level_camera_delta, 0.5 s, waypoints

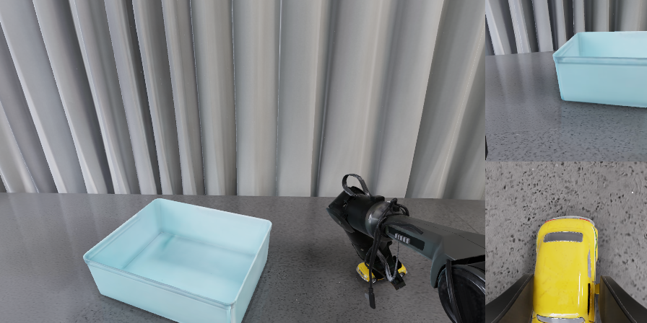R 298 448 478, 51 82 26, 22 16 -96, 43. L -304 353 170, 9 8 99, 99 4 -9, 99. Camera 477, 0 39 92, 100 1 0

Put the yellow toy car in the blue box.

R650504533498502501457
